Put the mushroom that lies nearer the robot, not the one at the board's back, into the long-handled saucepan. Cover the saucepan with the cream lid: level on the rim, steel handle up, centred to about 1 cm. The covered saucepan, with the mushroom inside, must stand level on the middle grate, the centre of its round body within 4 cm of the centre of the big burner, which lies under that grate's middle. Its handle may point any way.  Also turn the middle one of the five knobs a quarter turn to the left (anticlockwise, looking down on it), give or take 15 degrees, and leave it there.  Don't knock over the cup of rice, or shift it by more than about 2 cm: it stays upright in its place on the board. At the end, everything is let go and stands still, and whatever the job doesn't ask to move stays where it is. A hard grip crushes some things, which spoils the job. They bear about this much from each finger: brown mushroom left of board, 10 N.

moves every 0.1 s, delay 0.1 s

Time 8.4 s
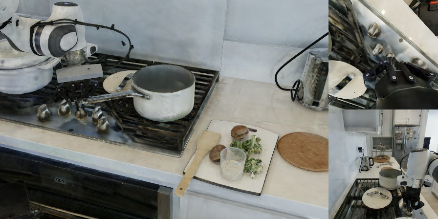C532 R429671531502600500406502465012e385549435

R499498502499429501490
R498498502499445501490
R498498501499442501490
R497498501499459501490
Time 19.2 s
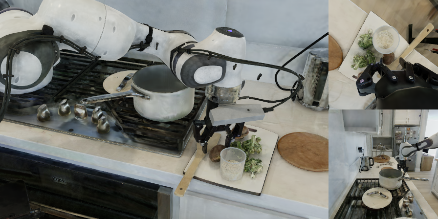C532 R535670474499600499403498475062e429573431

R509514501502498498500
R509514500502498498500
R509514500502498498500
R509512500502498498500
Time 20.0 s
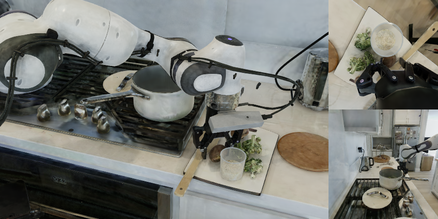C532 R535675474498600499403498475062e430575431

R509504501502498498500
R508504500501498498500
R506503500
R504502501
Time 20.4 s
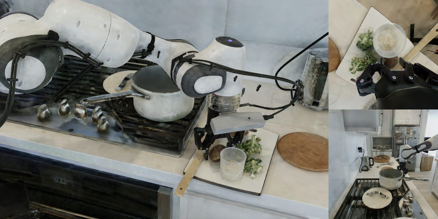C532 R537676474500600500403500474062e430575431

R502500501
R502499501
R501498501
R501499500
R501499500
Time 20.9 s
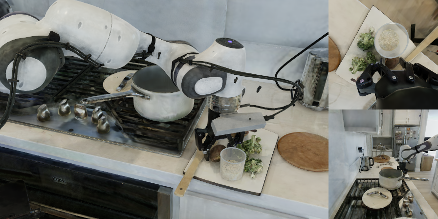C532 R537676474501600500404501473062e431575431

hold
hold
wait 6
R499500500500500500481
R499500500500500500481
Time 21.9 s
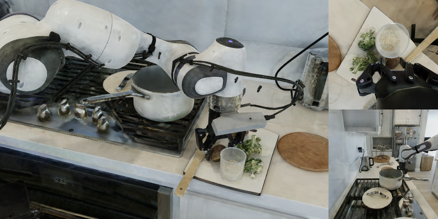C532 R538676474501600500404501473060e431576431

R499500500500500500485
R499500500500500500495
hold
hold
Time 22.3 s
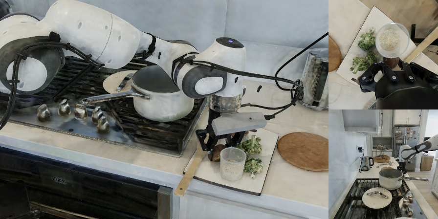C532 R538676474501600500404501473043e431575431

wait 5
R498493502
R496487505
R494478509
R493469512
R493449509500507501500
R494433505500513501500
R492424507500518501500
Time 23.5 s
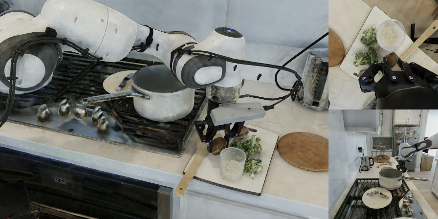C532 R537669477501600500403501475044e429574432

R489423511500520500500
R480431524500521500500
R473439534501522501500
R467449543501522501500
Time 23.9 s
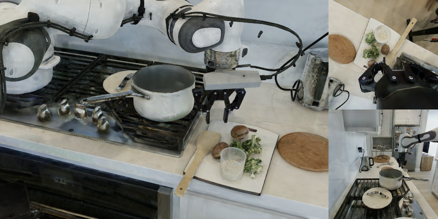C532 R533644482501600500400501495044e423569433

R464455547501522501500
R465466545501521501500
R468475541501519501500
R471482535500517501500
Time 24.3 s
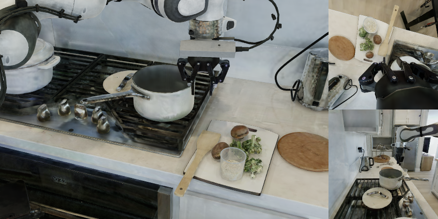C532 R523633497502600500401502515044e419566436

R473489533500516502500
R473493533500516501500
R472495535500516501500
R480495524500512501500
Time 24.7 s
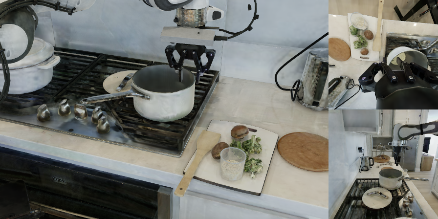C532 R515632509501600499404501529044e416565440

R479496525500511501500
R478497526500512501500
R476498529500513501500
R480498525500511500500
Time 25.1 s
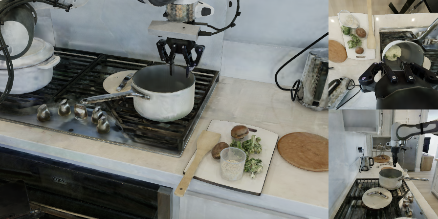C532 R510631516501600499407501537044e414565442

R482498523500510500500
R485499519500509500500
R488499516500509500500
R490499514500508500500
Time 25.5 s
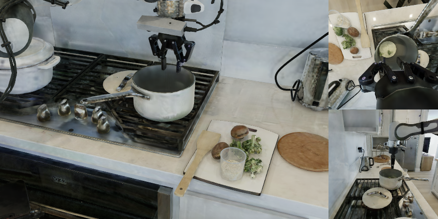C532 R503631524500600500411500545044e412565445

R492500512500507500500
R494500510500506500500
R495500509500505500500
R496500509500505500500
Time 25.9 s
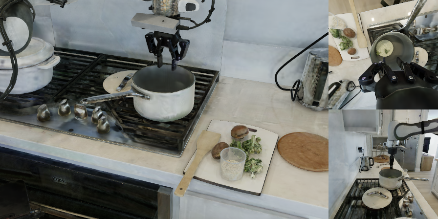C532 R500631528500600500413500550044e411565446

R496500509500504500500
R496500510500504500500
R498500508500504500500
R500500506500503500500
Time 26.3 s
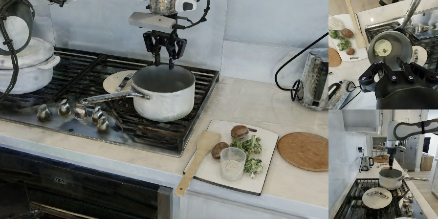C532 R499631530500600500414500552044e411565446

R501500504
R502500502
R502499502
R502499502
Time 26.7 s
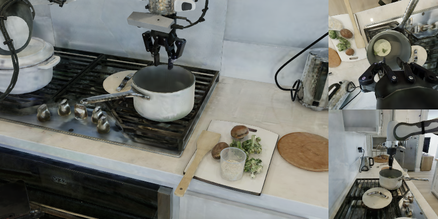C532 R498631530500600500415500552044e411565447

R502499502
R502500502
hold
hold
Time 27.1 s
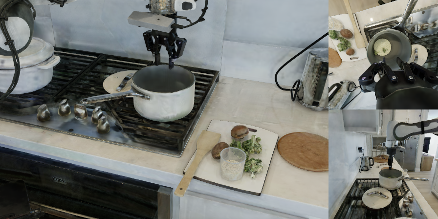C532 R499631531500600500415501553044e411565447

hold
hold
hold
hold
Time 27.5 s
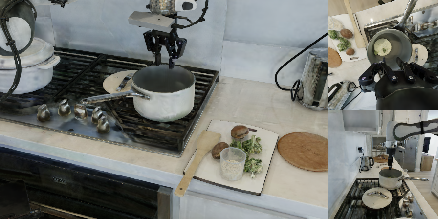C532 R499631531500600499416501554044e411566448

hold
hold
R508500488500498500519
R517501476500495500519
R524501466500493500515
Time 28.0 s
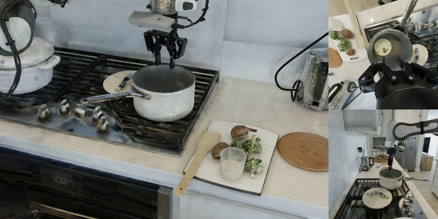C532 R501631529501600499415501553056e412566447

R528502459501491501506
R528502457501490501500
R526502458501489501500
R524504460501489501500
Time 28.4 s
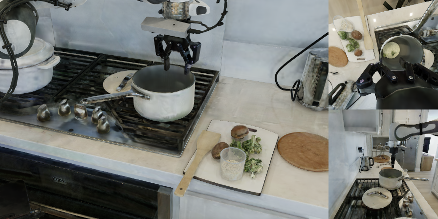C532 R510632518501600498412502548062e414566444

R523505462502489501500
R522507464502490501500
R522511465502489501500
R523516465502489501500
